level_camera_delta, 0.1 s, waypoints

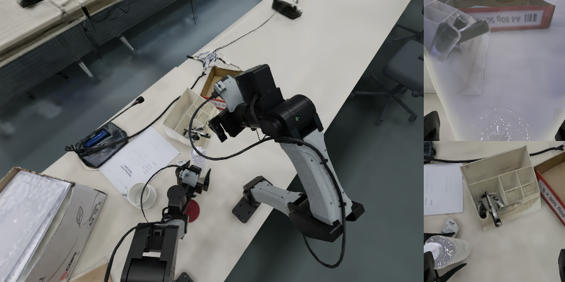R 40 477 314, -45 75 48, 72 -2 69, 98. L -43 759 251, 37 23 90, 92 0 -38, 89. Camera 830, 1 90 44, 100 -1 0

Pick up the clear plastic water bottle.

R532497478502508503490 L504505503499498499499
